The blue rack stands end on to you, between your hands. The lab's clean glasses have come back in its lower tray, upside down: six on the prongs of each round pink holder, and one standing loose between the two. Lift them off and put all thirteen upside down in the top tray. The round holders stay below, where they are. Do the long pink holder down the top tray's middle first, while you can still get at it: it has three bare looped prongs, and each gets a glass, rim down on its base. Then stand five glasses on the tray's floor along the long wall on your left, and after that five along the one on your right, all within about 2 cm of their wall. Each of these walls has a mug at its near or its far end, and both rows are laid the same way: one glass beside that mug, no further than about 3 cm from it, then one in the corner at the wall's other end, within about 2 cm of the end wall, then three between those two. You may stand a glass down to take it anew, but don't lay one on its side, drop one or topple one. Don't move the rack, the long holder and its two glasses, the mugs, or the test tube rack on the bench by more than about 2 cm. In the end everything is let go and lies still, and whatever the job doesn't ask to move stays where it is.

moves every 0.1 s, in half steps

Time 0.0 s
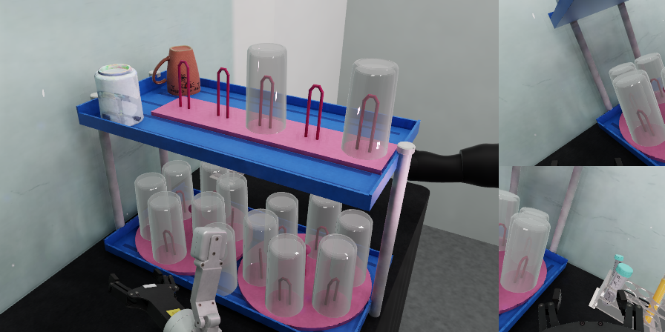C529 R508629482403505526522464591072e648610443 L451634388437506577573539556072e546613279

R499500491494496501500 L510498501506508494500
R498498482490490504500 L520496502512516488500
R497498472486484504500 L523496500511522484500
R496500467483482503500 L528496499513526483500
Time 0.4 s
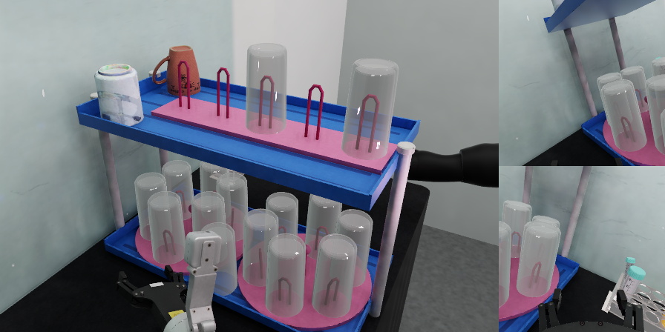C529 R507628477402505517515473595072e648610443 L456633390449505586583527548072e545612277

R495496465482480504500 L529494498513528483500
R494496464482478504500 L529496498510528482500
R494494464483478503500 L528492499508530486500
R495494461485478502500 L529490501508530486500
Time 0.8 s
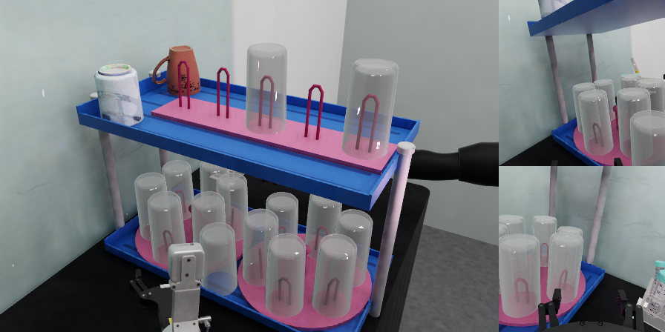C529 R506628468400503500500486599072e647610443 L463632390470504595595512529072e543610276

R494494457487476501500 L531490500506532487500
R493496455488474500500 L534492502503534489500
R492496453489472502500 L533490501502534492500
R492494453491474501500 L533490503503532493500
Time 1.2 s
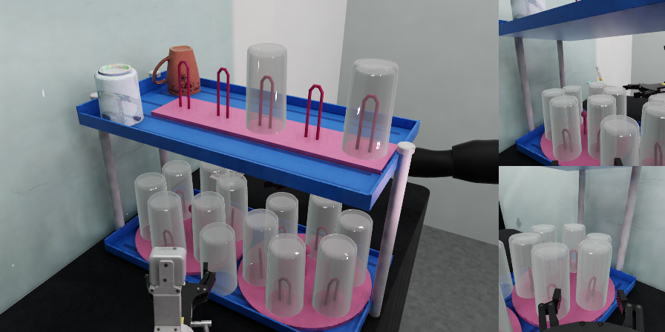C529 R505627459402502481481495598072e644609445 L472630391496502600600504504072e538608279

R495496473496484500500 L515494502502518496500
R495496477497486499500 L514494503501516497500
R494498471496484500500 L523496502501522497500
R494498471496484500500 L518494503502520499500
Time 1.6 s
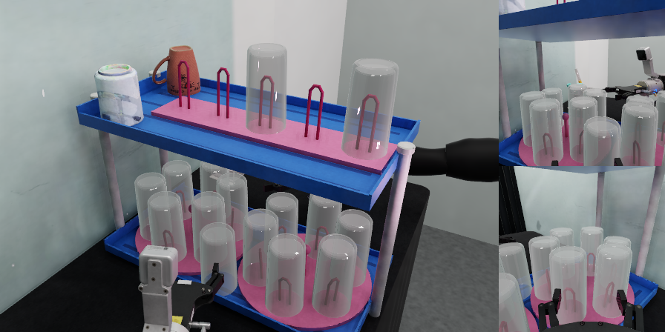C529 R504626453405501470470498595072e640609446 L477630391511502599599501489072e535607283

R496498479498488501500 L512494504502514499500
R497498483498492501500 L511494503502512499500
R497498483498492501500 L514496503502512499500
R498498482497490499500 L512496504502512499500
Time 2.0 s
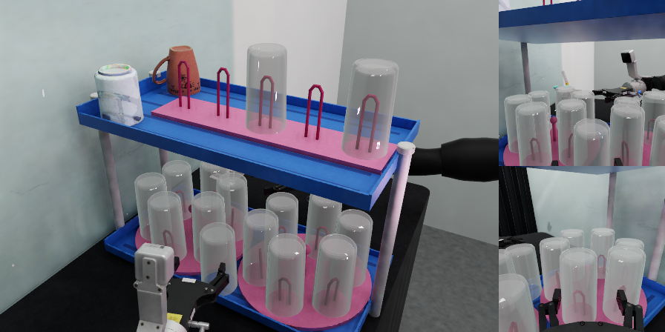C529 R503626450407500464464499593072e638609446 L480629391520501598598500480072e532606286

R498496485497490499500 L514494503501512497500e480484510
R497498483500492500500 L513494502501512497500e477480509
R497500488 L509500499498510501500
R500500493
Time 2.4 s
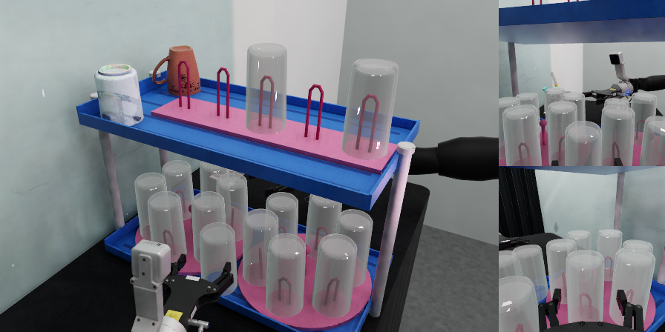C529 R503625447408500460460500592072e637608446 L482628391527500596596499473072e529603288

hold
hold
hold
L505500516
L507502531
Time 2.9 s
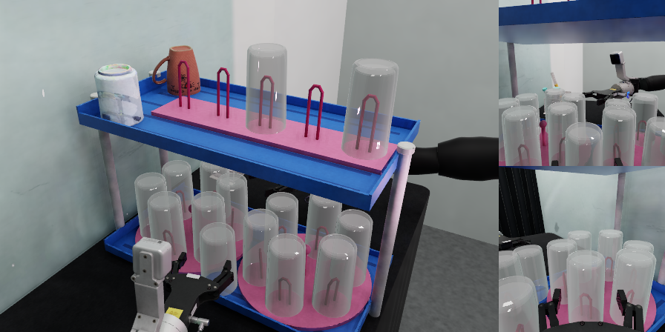C529 R503625447408500460460500592072e637608446 L482628393527500596596500473072e529603289

L511500540
L510500539
L509500534
L507500524e492492502
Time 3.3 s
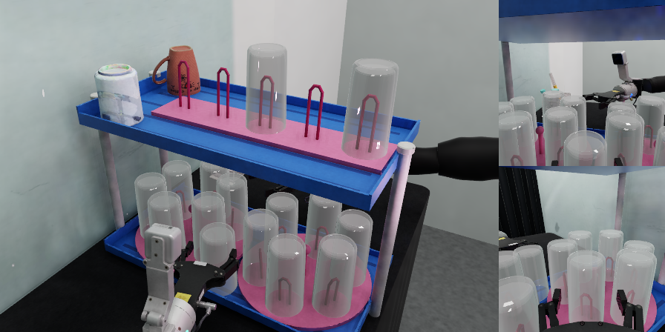C529 R503625447408500460460500592072e637608446 L484628401527499596596500473072e529604293

L504500518e490490499
L504502514
L504498514
L505500516
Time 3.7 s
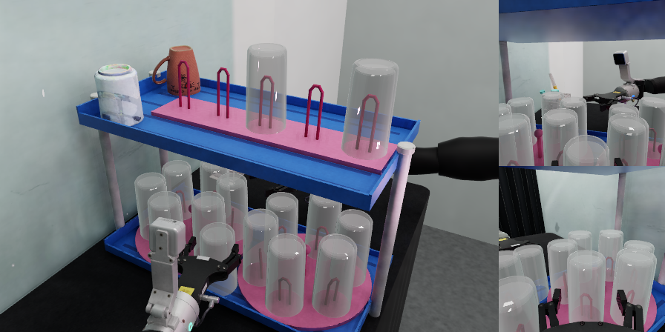C529 R503625447408500460460500592072e637608446 L485629404527500596596500473072e528603294

L505500516
L504500514
L503500512
L502500508
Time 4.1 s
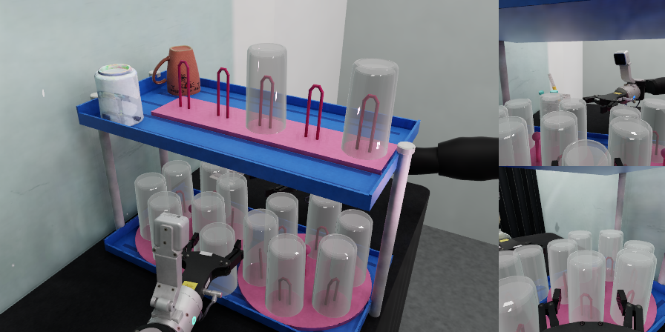C529 R503625447408500460460500592072e637608446 L486629406528500596596500472072e528603295

Le495494496
Le494492494
hold
hold
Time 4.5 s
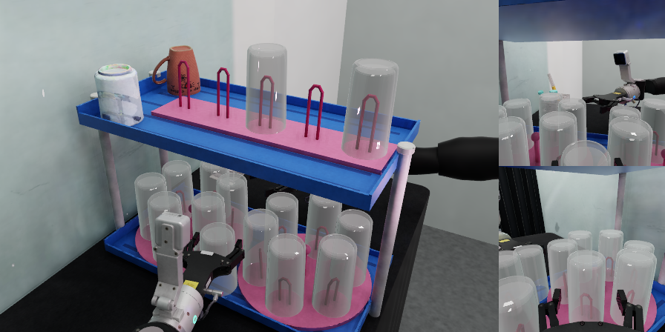C529 R503625447408500460460500592072e637608446 L486629407528500596596500472072e527602295

hold
hold
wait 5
L500498500500498500471
L500500500500498500471
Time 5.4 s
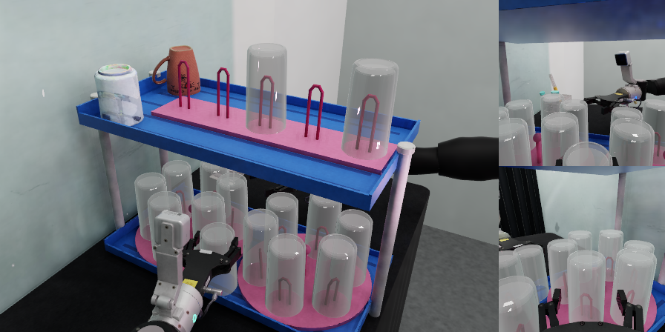C529 R503625447408500460460500592072e637608446 L486628407527500596596500473058e527602294

L502504499500500500482
L499504498500500500489
L499504498499500498488
L500504500499500498488
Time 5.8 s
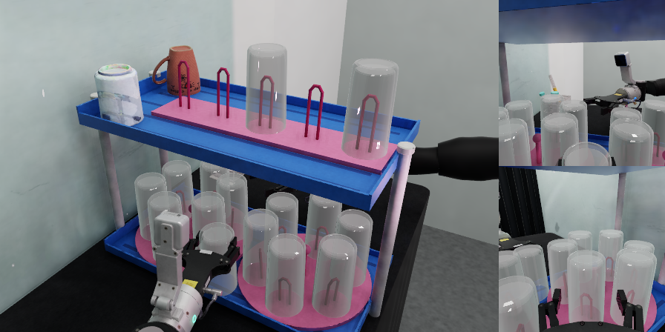C529 R503625447408500460460500592072e637608446 L486628407527499596596500473055e527602294

hold
hold
L501486502
L502470503
L499444494503498501490
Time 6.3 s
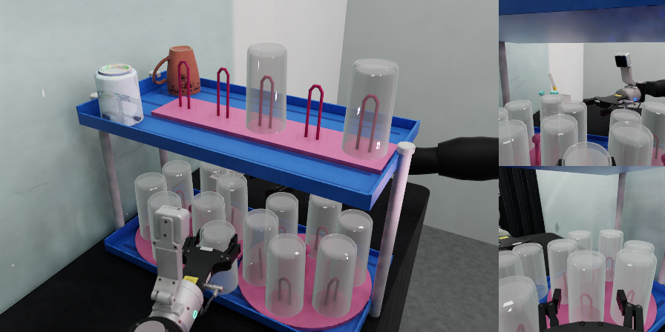C529 R503625447408500460460500592072e637608446 L486625407527501596596498473055e527601292

L492424486
L483408466506496501490
L480398452506494501490
L479396440501492502490
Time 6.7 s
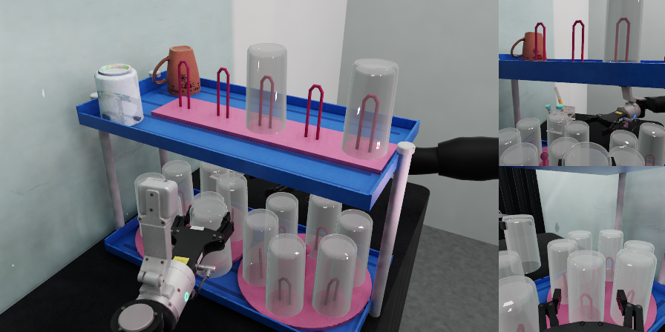C529 R503625447408500460460500592072e637608446 L483608399523499597597498477055e526596281

L482400436501490502490
L484398437502492503490
L487398440500492504490
L492388453500494504490
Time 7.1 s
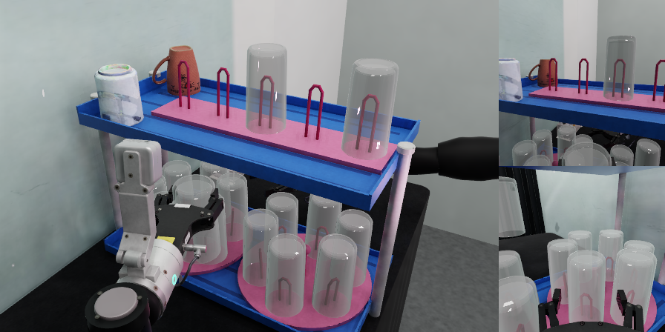C529 R503625447408500460460500592072e637608446 L479589387517500599599498483055e528587267

L500384462501496502490
L509380473502496503490
L513378480
L524376490
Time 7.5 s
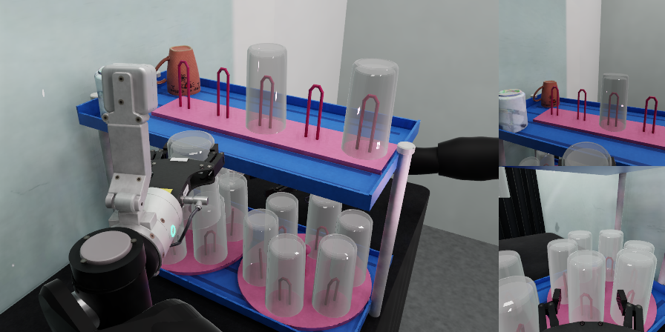C529 R503625447408500460460500592072e637608446 L481568382514501599599498486055e528578260

L528376497502502503490
L540384511502506503490
L547392523503508505490
L561400538505512504490
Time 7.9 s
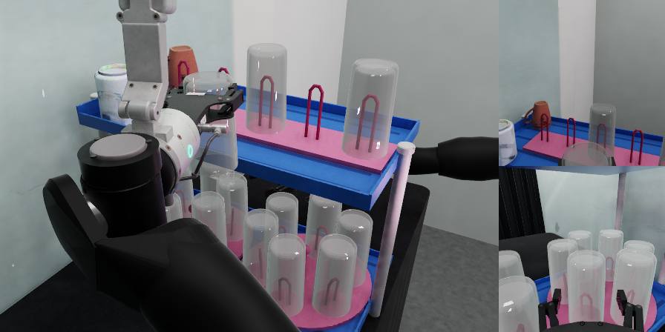C529 R503625447408500460460500592072e637608446 L488548385518502598598498482055e526574262

L570406549506514501490
L570422549506516501490
L568436545504516502490
L560448540504514502490
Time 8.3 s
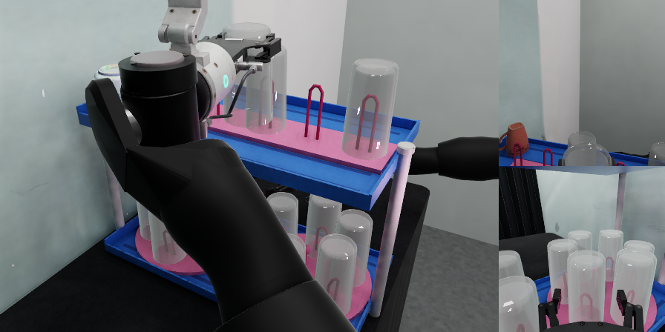C529 R503625447408500460460500592072e637608446 L501535394527501596596498473055e520575271

L559452539504514502490
L557460540504514502490
L559464539506516501490
L561472538503518501490
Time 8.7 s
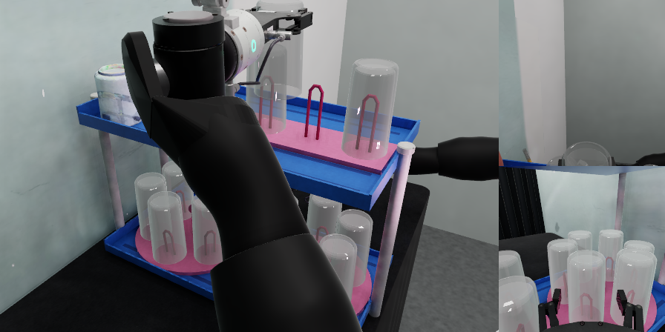C529 R503625447408500460460500592072e637608446 L512530403536500593593499464055e516575280

L561476538503516501490
L559488534504516500490
L555502532502518499490
L541522521501516502490
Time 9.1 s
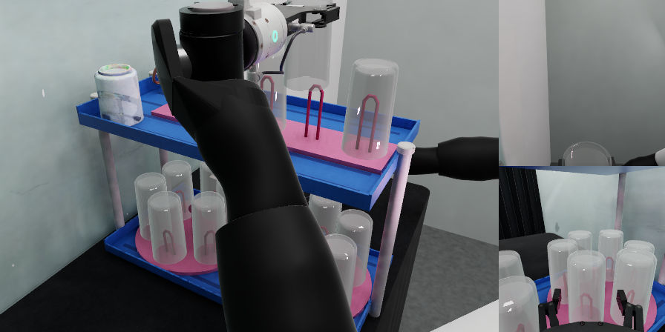C529 R503625447408500460460500591072e637608446 L522530409547500588588499453055e514576288

L526532512501512502490
L513550506500508500490
L507560503
L503538498
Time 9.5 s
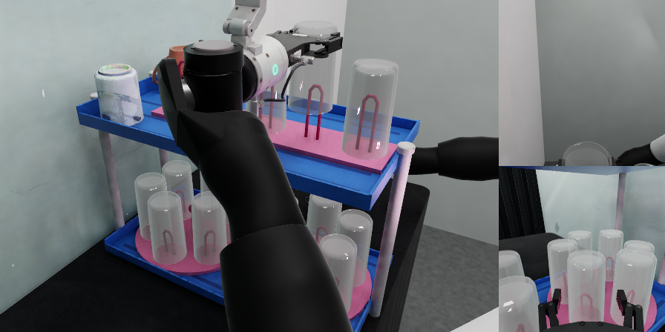C529 R503625447408500460460500591072e637608446 L524541411550501586586499450055e515579287

L505532497
L505532497e510522494
L503536498
L503518498
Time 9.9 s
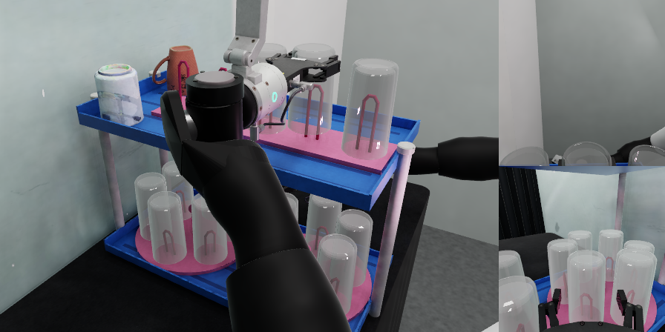C529 R503625447409500460460500591072e637608446 L524548411550501586586499450055e517583286

L503512498
L503514498
L503514498
L503510498
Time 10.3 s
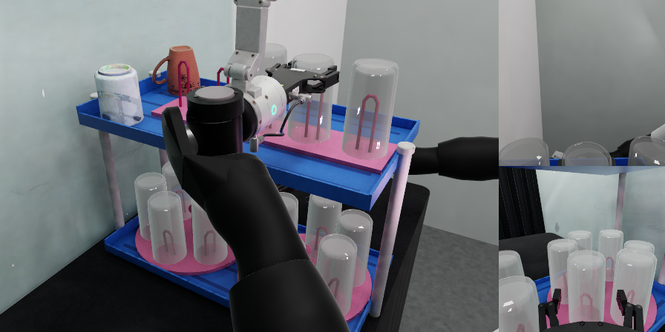C529 R503625447409500460460500591072e637608446 L524552411550501586586499450055e518584285

L503508498
L504508500
L504510500
L503508498
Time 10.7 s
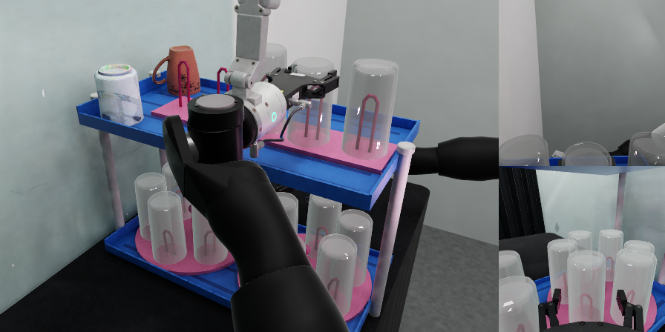C529 R503625447409500460460500591072e637608446 L524553411550499586586500450055e518585284

L503508498
L503508498
L503508501
L503508501
L503508501
L503508501
L503508501
L503508501
R492500495 L503506501497502499517
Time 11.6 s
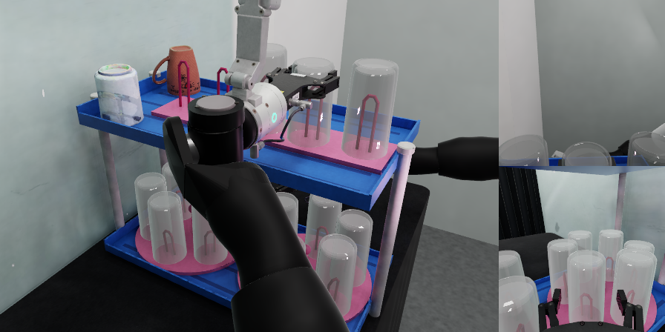C529 R503626447409500460460499591072e636608446 L524553411551500586586500449057e518585284

R484500493 L503506501497502499517
R475498490498498501500 L503500501500500500513
R470498490 L502494499
R469498484 L493494485
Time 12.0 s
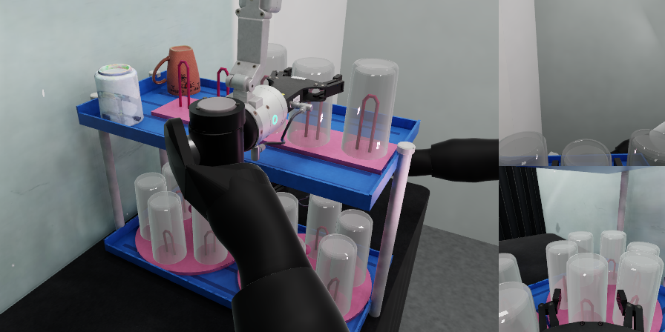C529 R499626445409500459459500591072e632609445 L525554410551500586586499449071e518585283

R466496483 L485496472
R467496488 L476498465
R471496492 L473502467
R475498494 L473502472
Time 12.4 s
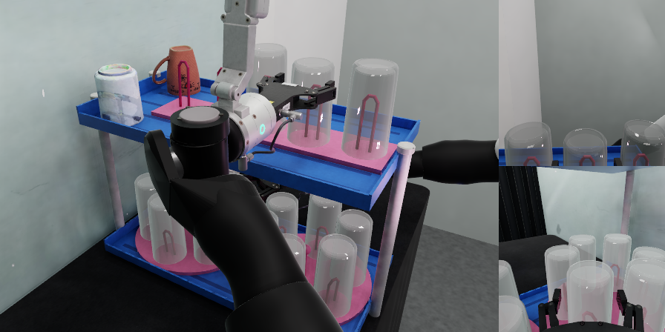C529 R493626442409500458458500591072e627609444 L520555404551500586586500449071e519584279

R482498497 L484500482
R487498498 L486500485
R488500500 L487502487
R487498498 L485502488
